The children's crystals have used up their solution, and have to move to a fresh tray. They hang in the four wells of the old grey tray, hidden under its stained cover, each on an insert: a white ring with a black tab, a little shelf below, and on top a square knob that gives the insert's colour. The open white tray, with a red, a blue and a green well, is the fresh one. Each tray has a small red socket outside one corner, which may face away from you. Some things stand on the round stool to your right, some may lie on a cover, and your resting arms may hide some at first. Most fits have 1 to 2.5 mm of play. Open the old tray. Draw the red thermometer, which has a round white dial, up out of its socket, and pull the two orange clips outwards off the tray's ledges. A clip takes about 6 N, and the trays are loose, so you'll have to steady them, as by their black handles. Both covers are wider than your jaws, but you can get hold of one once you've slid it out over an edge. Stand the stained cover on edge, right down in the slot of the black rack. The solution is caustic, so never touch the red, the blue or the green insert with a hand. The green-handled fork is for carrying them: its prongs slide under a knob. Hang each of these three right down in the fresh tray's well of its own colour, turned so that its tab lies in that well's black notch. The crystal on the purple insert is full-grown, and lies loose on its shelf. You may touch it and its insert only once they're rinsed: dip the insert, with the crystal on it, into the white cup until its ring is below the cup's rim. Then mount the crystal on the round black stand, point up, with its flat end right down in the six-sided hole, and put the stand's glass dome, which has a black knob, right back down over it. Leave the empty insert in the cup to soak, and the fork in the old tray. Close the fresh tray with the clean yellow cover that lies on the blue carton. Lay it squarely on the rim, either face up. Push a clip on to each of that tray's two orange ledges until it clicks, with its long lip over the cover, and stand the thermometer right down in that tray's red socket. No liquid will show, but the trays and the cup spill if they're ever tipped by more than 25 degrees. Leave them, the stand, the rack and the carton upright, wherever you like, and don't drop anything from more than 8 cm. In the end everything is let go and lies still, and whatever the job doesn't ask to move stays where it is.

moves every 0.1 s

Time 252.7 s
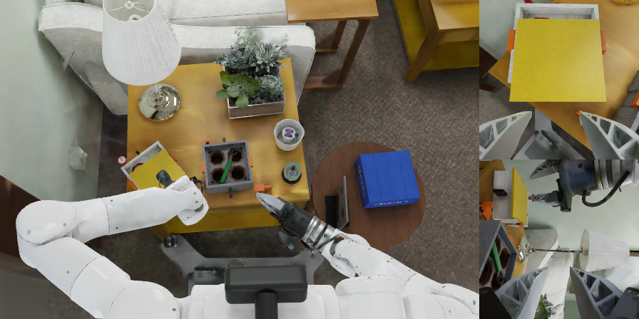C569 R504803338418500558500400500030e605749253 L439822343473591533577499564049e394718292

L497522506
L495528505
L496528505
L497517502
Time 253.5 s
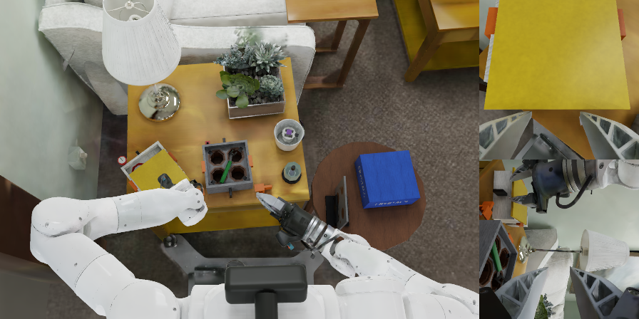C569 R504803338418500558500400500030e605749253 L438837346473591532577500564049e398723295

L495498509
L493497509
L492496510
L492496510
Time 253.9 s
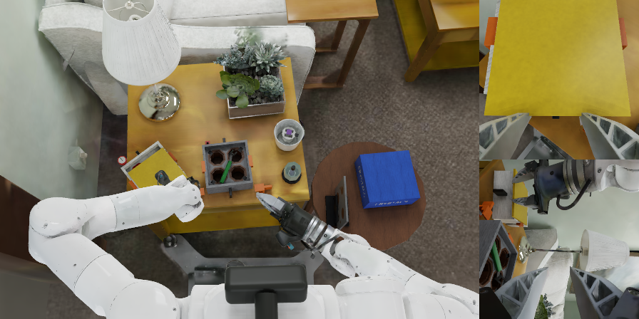C569 R504803338418500558500400500030e605749253 L435836348473591532577500564049e397723295

L495497508
L496497507
L496498507
L495498508
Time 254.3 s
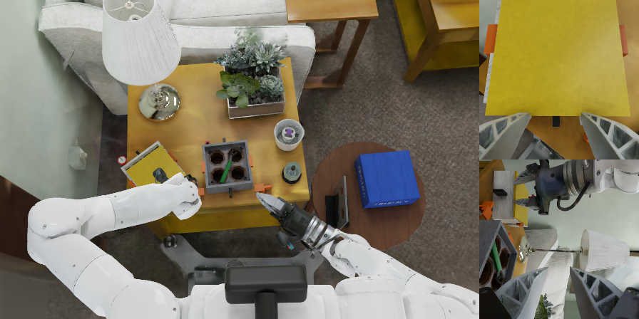C569 R504803338418500558500400500030e605749253 L434836350473591532577500564049e397722294

L495498507
L496497507
L496498507
L497498506
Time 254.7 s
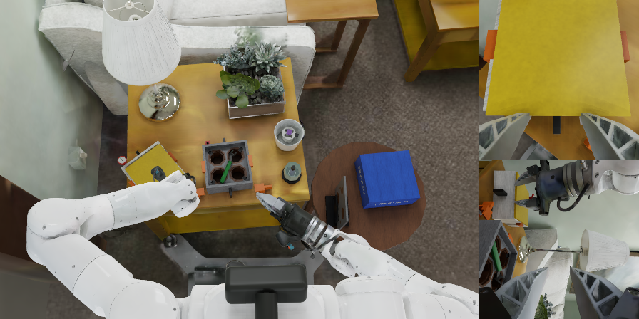C569 R504803338418500558500400500030e605749253 L432836351473591532577500564049e397722294

L498498504
L499498504
L499498504
L500498503
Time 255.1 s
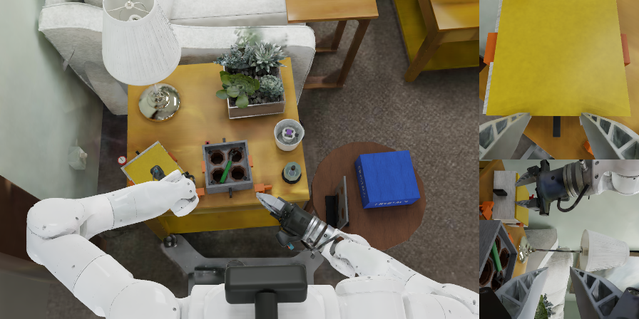C569 R504803338418500558500400500030e605749253 L432836352473591533577500564049e397722294

L500498502
L500498502
L500499502
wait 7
L499499501
L497499501
L496500501
L495500501
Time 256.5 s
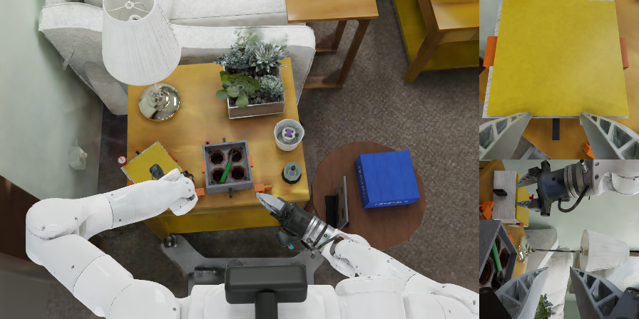C569 R504803338418500558500400500030e605749253 L431836353473591533577499564049e396722294

L496500501
L497500500
hold
hold
L500495498
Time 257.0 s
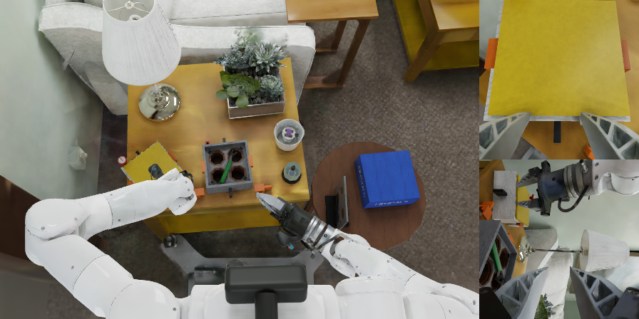C569 R504803338418500558500400500030e605749253 L431835353473591533577499564049e396721294

L501490497
L502487499499502500500
L501487502499504500500
L500490506500508500500
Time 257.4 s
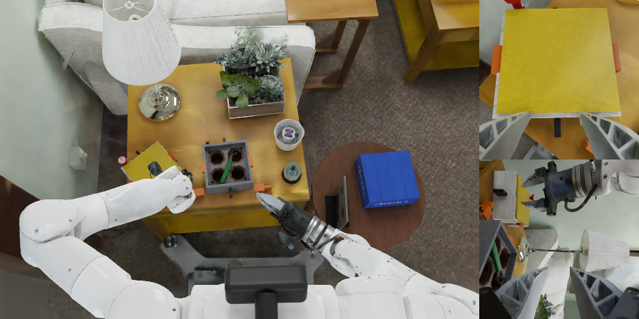C569 R504803338418500558500400500030e605749253 L431831353474591533578500562049e395719293

L500493509501512500500
L500497509500516500500
L500499510500518501500
L499500510500517501500
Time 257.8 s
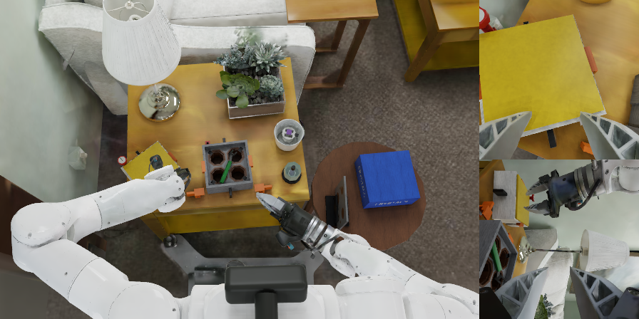C569 R504803338418500558500400500030e605749253 L432829358483591539592500540049e392716290

L498500509499515500500
L498500509500515500500
L498500510500515501500
L498501508499515501500
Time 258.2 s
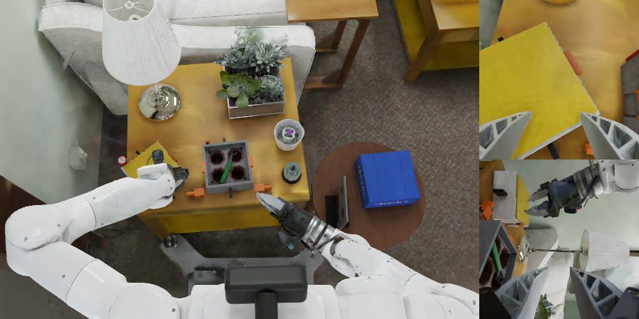C569 R504803338418500558500400500030e605749253 L433829362493591541598500517049e391714288

L498500510500515500500
L498500509500515500500
L498501509500515501500
L498500510500515501500
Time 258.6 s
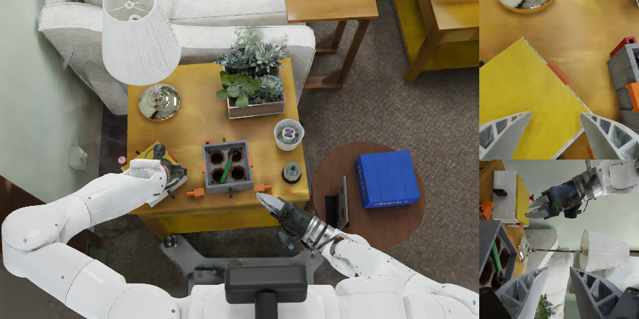C569 R504803338418500558500400500030e605749253 L434829366503591542600500494049e390713288

L498501509500515501500
L499500510500515500500e503492506
L500501509500515500500e504492507
L498499511500516501500
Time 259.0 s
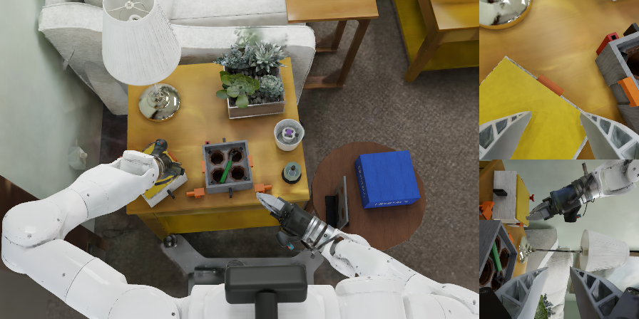C569 R504803338418500558500400500030e605749253 L434829370513591541596499471049e391710289

L499500510500516501500
L498500511500515501500
L498501509500515501500
L498501510500515501500
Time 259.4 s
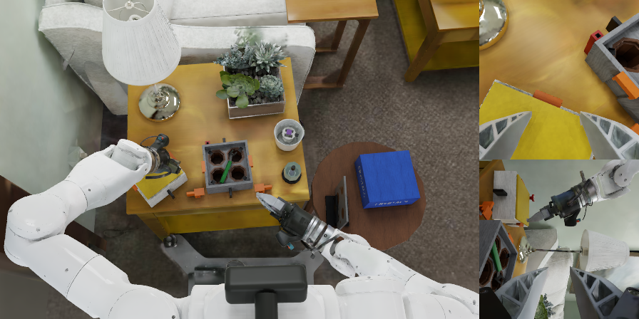C569 R504803338418500558500400500030e605749253 L435829374521591537586500450049e394709293

L499501510500515501500
L500501512500517501500
L500502513500519500500
L498503512500516501500
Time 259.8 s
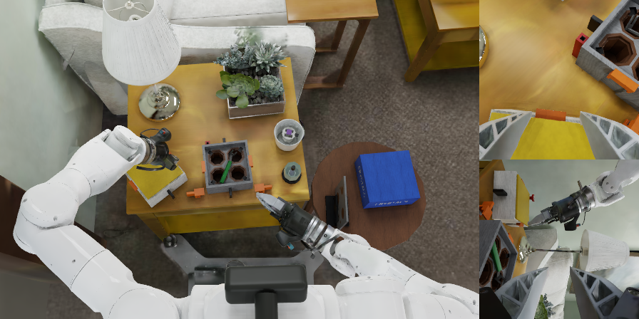C569 R504803338418500558500400500030e605749253 L436829378530590531573500431049e398709298

L497507508500512501500
L499511503500507501500
L498513500499503501500
L499512497
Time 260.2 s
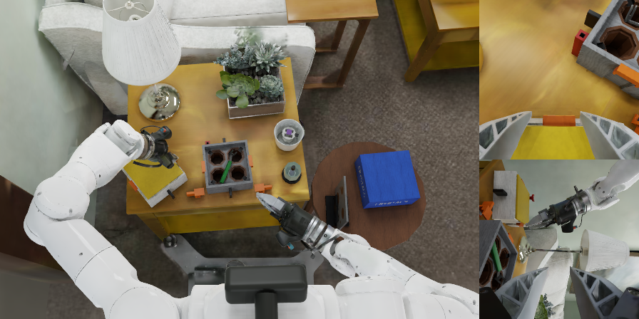C569 R504803338418500558500400500030e605749253 L435831381532591528564500424049e402711302

L499509498
L500509497
L501509497
L500510498
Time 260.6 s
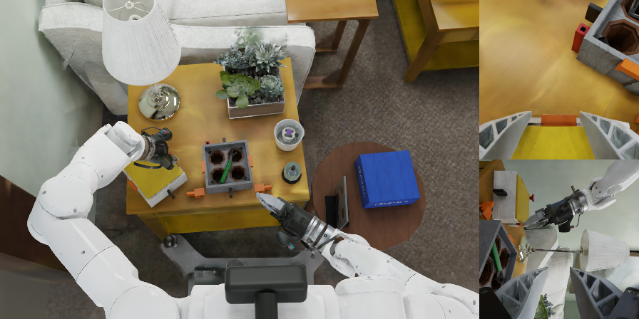C569 R504803338418500558500400500030e605749253 L435834380532591527564500423049e403712303

L500507499
L501504498
L501502498
L501502498
L501502498
L501502498
L501502498
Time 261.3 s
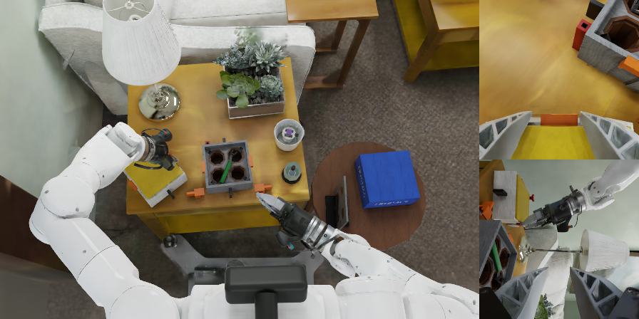C569 R504803338418500558500400500030e605749253 L435835380532591527564500423049e403713303

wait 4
L499500499
L498500498
L497500498
L496499498
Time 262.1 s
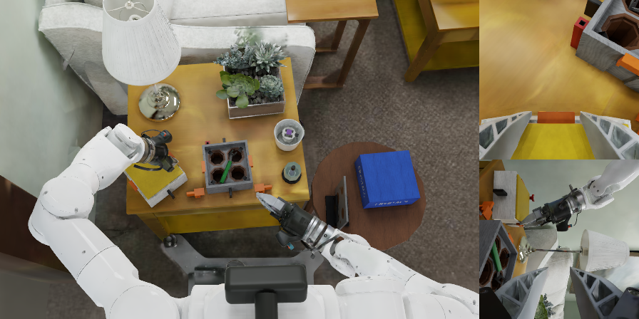C569 R504803338418500558500400500030e605749253 L435836379532591527564500423049e403714302

L497499499
L498499500
hold
L498500501
L498500501
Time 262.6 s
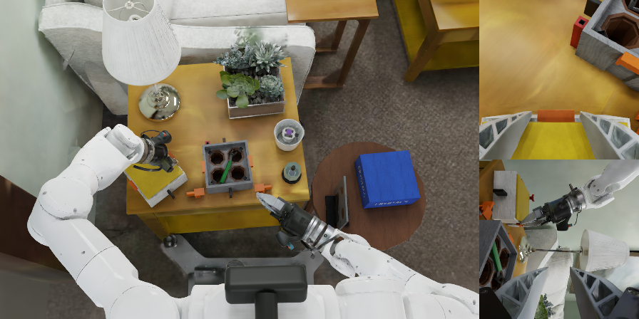C569 R504803338418500558500400500030e605749253 L434836379532591527564500423049e402713302

hold
hold
hold
L499500499
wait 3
L501494502
L504489504
L506481501501502500500
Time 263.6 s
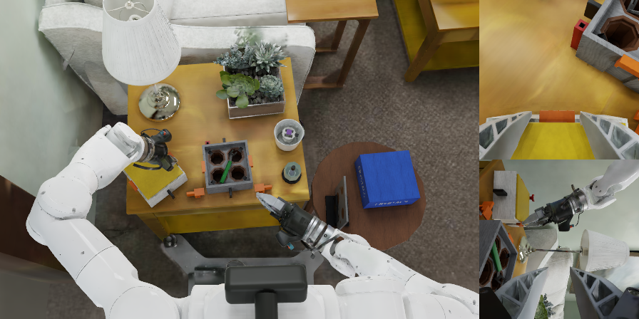C569 R504803338418500558500400500030e605749253 L435833379532591526564500423049e402712302

L507476497501504500500
L508484484500508501490
L512492472499513501490
L511498473499511501495
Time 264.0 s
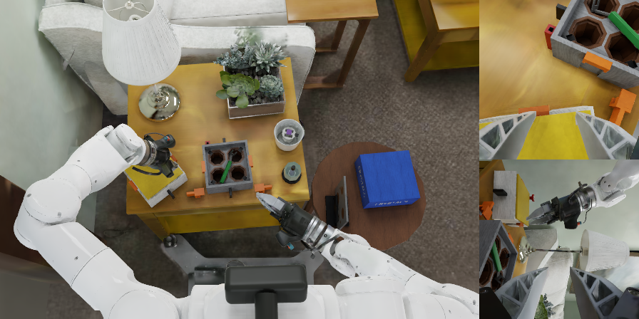C569 R504803338418500558500400500030e605749253 L438829373533592522554501416041e399707299

L511499475500511501491
L513501470500514501491
L511502473499512501494
L509507477499512501494
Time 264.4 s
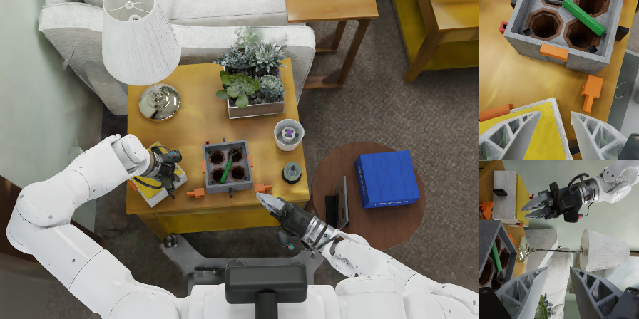C569 R504803338418500558500400500030e605749253 L442830361534593515537501407030e397705297

L509511479499513501495
L509512479498512501500
L507513485499509501500
L505513490499507501500
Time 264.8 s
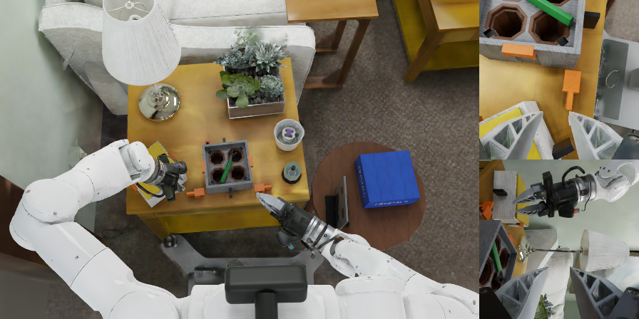C569 R504803338418500558500400500030e605749253 L445834354535593509523501403027e399705299

L503513492499506501500
L502510494500505501500
L501509495500504501500
L502507496500503500500
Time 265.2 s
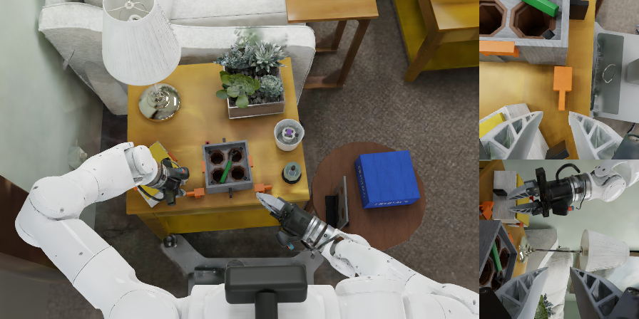C569 R504803338418500558500400500030e605749253 L445838352534594506516501401027e401707301

L502507496499503500500
L502507496499503500500e507501506
L502507497500503501500
L500504499
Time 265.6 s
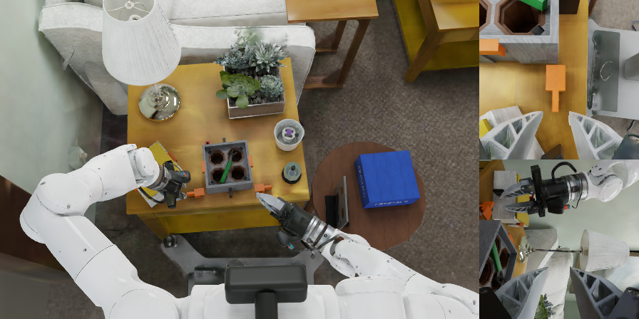C569 R504803338418500558500400500030e605749253 L446841350534594504513500401027e402707303

hold
hold
hold
L504508501
L507515501
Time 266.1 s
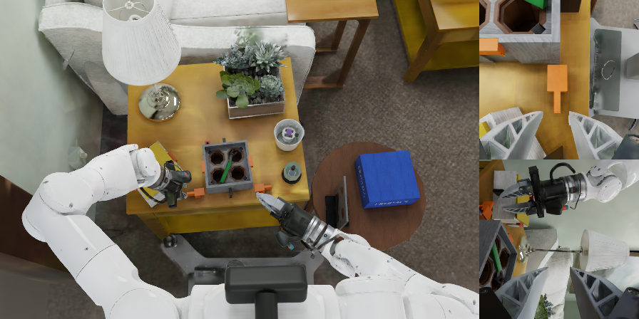C569 R504803338418500558500400500030e605749253 L447843351533594505512501401027e403708303

L507514500
L505512500
L505510501
L505510500
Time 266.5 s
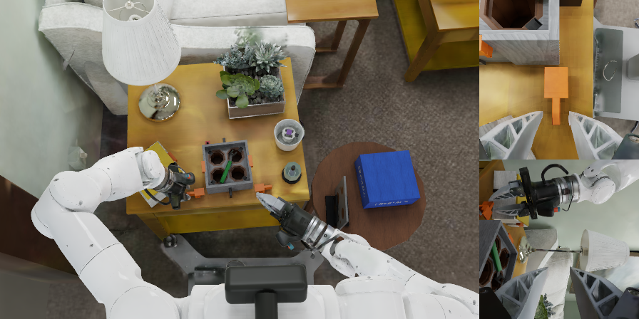C569 R504803338418500558500400500030e605749253 L448847351533594505512501401027e406712305

L505508500
L503505500
L503505501
L503506501
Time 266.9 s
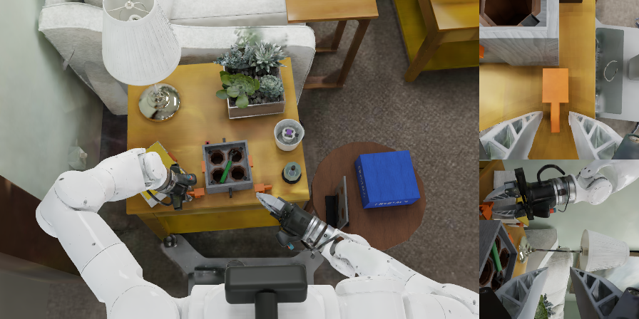C569 R504803338418500558500400500030e605749253 L449850351533594505512501401027e407714306

L504507501
L503505500
L502502501
hold
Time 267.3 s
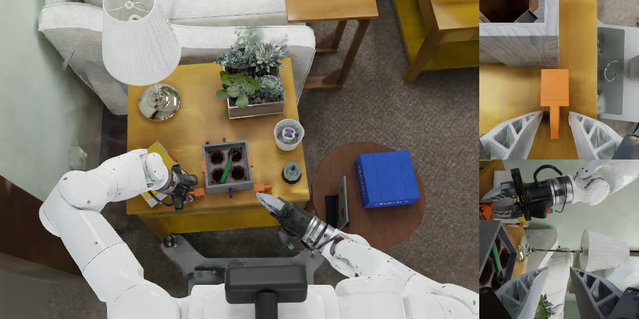C569 R504803338418500558500400500030e605749253 L450851351533594504512501401027e408715307

L501500501500500499473
L502500500500500499473
L501500500499500499487
L501500500499500500493
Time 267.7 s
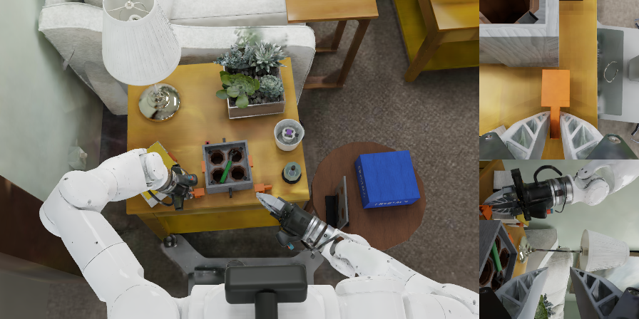C569 R504803338418500558500400500030e605749253 L450851351534594504512500401007e408715307

L501500500500500500493
L501500500500500500493
hold
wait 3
R511492497492501499500 L500485500
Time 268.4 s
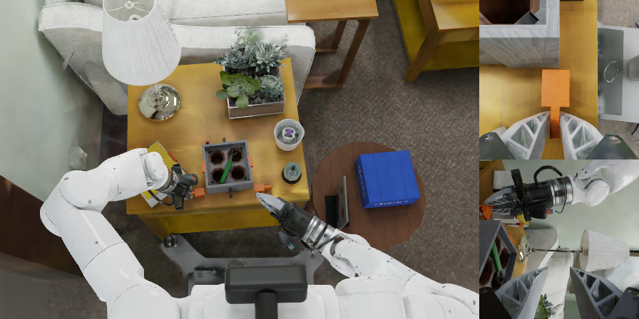C569 R505802339419501558500400503030e607746253 L450851351534594503512500401007e407714306

R522484493484501498500 L499470499501499499493
R526482490484501497500 L487467499503494499494
R524487489486501496500 L475473495503490499493
R520490490488501496500 L472479492503490499493
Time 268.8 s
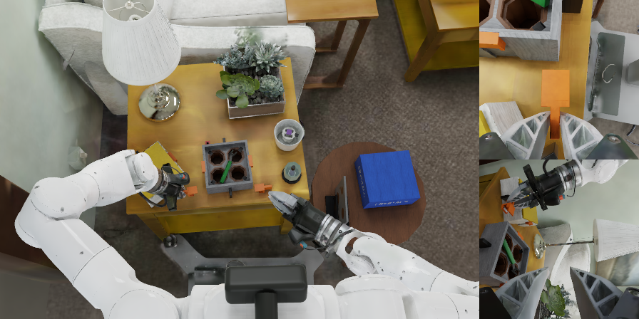C569 R513796336421516559498403524030e616730253 L444840349534594509520502402007e399707299

R518490492488501497500 L473478496502491501493
R518490493488501497500 L472476498501491503493
R518488492488501497500 L472475501501490503493
R512493494493500497500 L483484501501494501494
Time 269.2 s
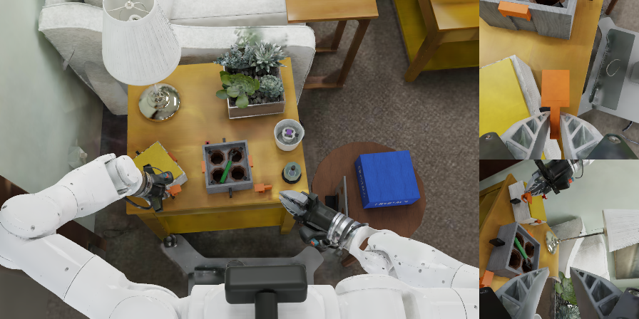C569 R519791334423527557497408538030e620715255 L434833347529595513531504405007e392701290

R511494494492500497500 L482485503500494502493
R514492494489501498500 L474482502499492503494
R516488494488501497500 L469479504500490504494
R512494497493501497500 L481486504500494502494e496490491
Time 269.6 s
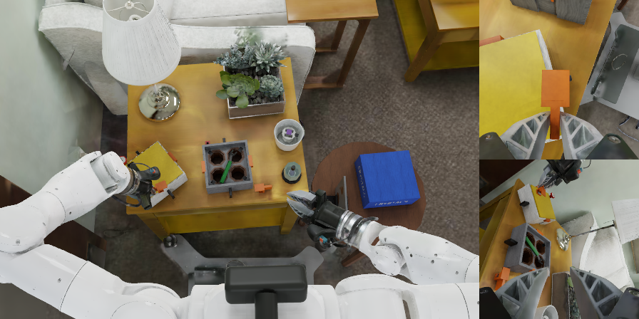C569 R524788332424537554495414552030e620701258 L424827347523596515541504409007e388698284

R511493497494501497500 L480491503500494501493e497493493
R513491495490502498500 L469494502500492501493
R515489495488502497500 L461494502500490501493
R510493498493501497500 L476496502500494501494
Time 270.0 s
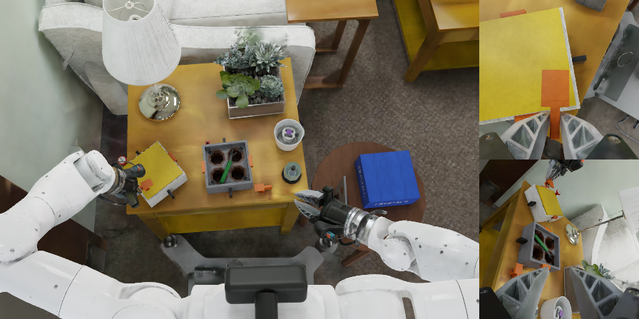C569 R529785331427546550495423563030e618686260 L412824347520597516551504414007e386697279

R509493498494501497500 L477504501501494499494
R510493496490502498500 L472511499501493496494
R512491497489503498500 L463516495500491496494
R508494499494502498500 L476511495500494498494
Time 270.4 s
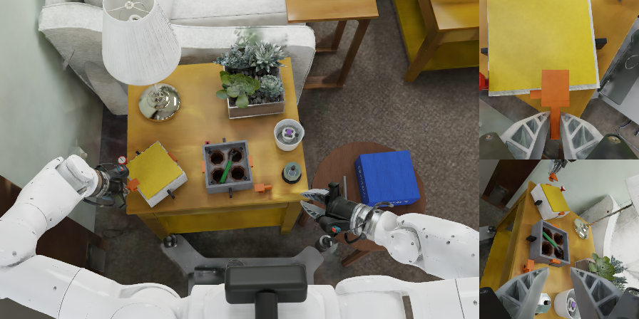C569 R533782329430554546496432573030e614676260 L402827347522595519559503419007e385700277

R507494498492502498500 L480515495500495497494
R508493496486504499500 L479521497501494494493
R508493498490503498500 L478520495500495497494
R506496499489504498500 L490521495
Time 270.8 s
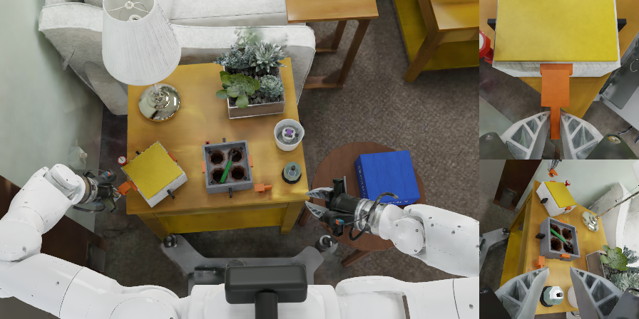C569 R536781328433562541499445583030e610668260 L395834346526594522564500423007e386704279

R503497497484506500500 L502522501
R497500499484507501500 L502516500
R493505500484509501500e497498512 L500507498
R483511500484510503500e505512517
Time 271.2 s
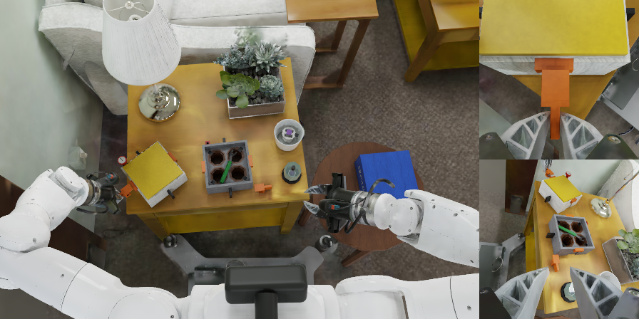C569 R534781329437570533511465593030e609668262 L395839346526594521564500423007e387706282

R476518499484510504500
R469521500487509507500
R467522501490509508500
R469522500490509507500
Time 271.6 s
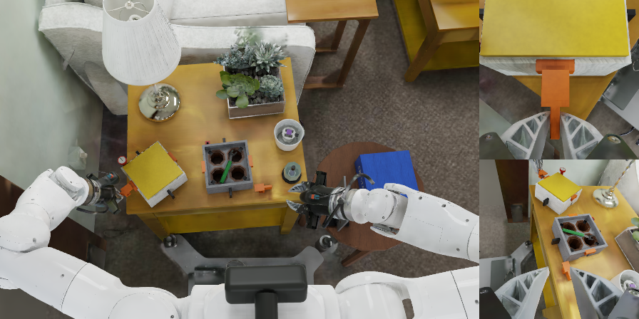C569 R524787331437571531522479595030e615680268 L395839346526594522564500423007e387706282

R469523498491508507500
R469527496492508507500
R471534491490507505500
R480530486491503502500
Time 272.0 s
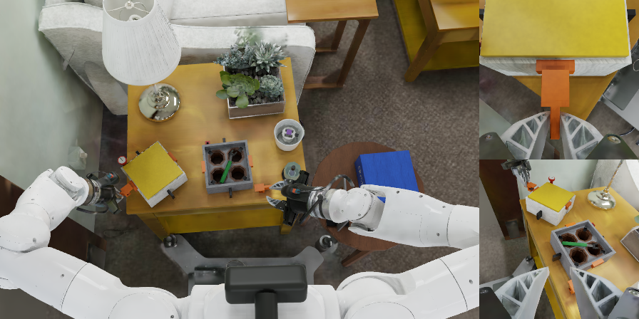C569 R512792335434567534536488593030e614691280 L395839346526594522564500423007e387706282

R480526490494503501500
R474523499496505503500
R469526497495504504500
R480521494496502502500
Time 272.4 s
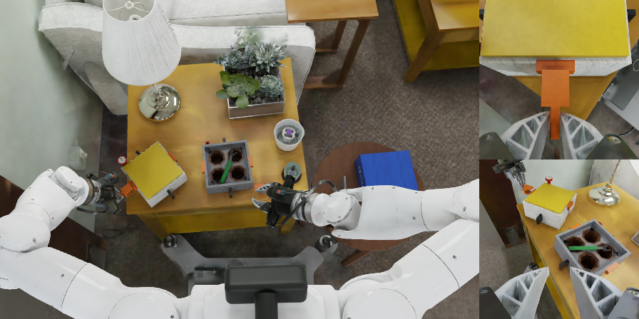C569 R501801335433566535543496590030e605696297 L395839346526594522564500423007e387706282

R479520495497502502500
R474520501498505503500
R469524500497505503500
R478518495497502502500
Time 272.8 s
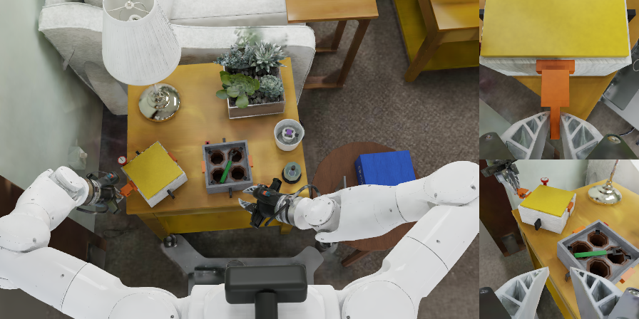C569 R492808336433564538549499587030e597703306 L395839346526594522564500423007e387706282

R478517496498502502500
R473519502499505502500
R467522500498505502500
R476517495498502502500
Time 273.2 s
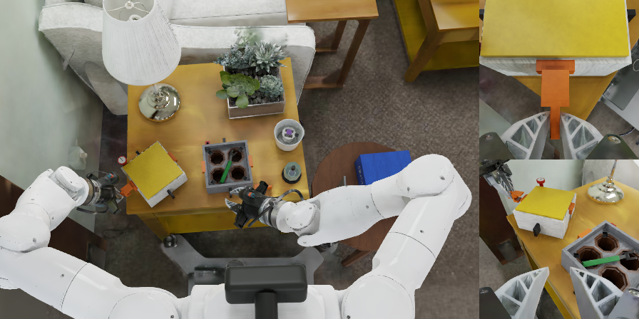C569 R482814338434562542554502584030e587712313 L395839346526594522564500423007e387706282

R477516496499502502500
R473519502500505501500
R466521501499505502500
R476515496499502502500
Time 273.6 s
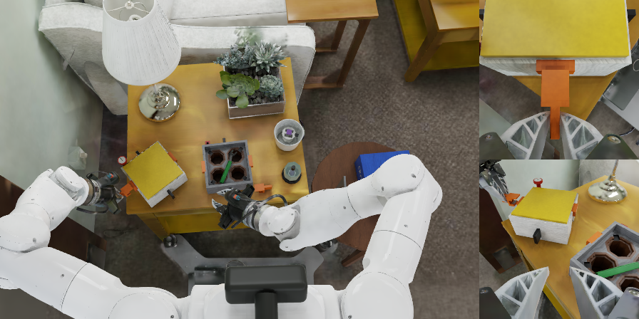C569 R472820339435561546559503580030e577721317 L395839346526594522564500423007e387706282

R477515497499503501500
R472517502500506501500
R465519500501506501500
R475515495
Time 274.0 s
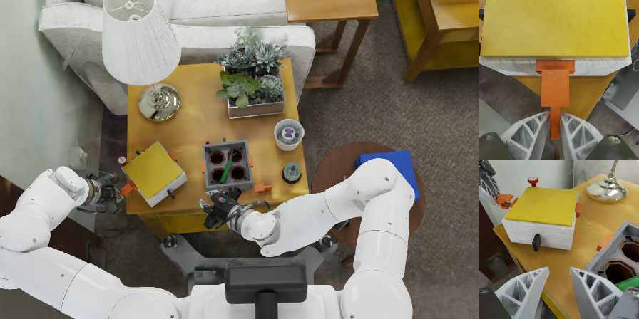C569 R463826342438559551565502576030e568729318 L395839346526594522564500423007e387706282

R475514496500503501500
R472516502501506500500
R467517499501506500500
R474512495500503501500
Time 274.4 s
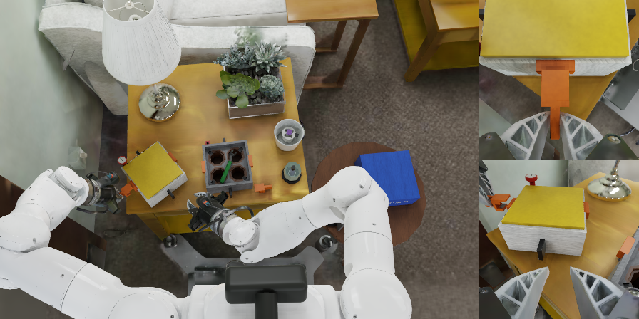C569 R452832342442558557570501571030e556738316 L395839346526594522564500423007e387706282

R478511496500503501500
R482510500500504500500
R482509498500504500500
R485507498501503500500
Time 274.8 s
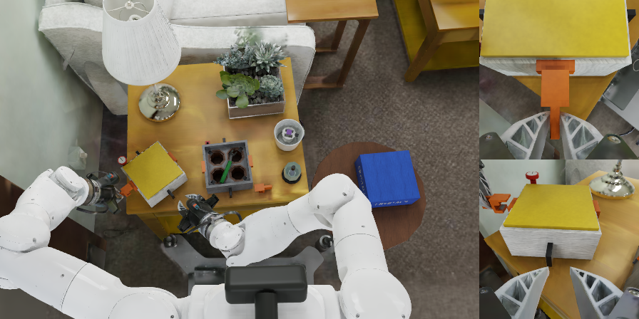C569 R446835343445558560574501567030e548743314 L395839346526594522564500423007e387706282

R488506498
R490504499500502500500
R492504500
R493503499500501500500
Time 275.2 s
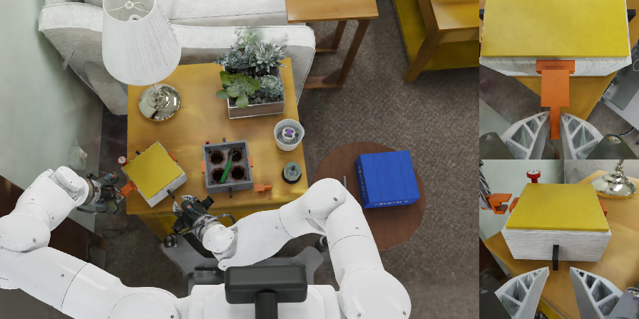C569 R442837342446558562576500565030e543746312 L395839346526594522564500423008e387706282

R494503499500501500500
R494503500500502500500
R495504500
R496503499
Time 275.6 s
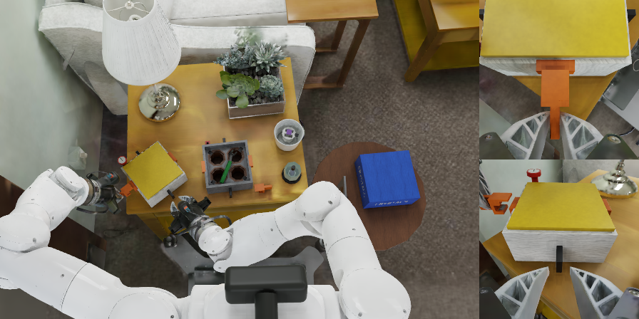C569 R440838343447557563577500564030e541747311 L395839346526594522564500423008e387706282

R498501500
hold
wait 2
R495506507
R491510512501501500500
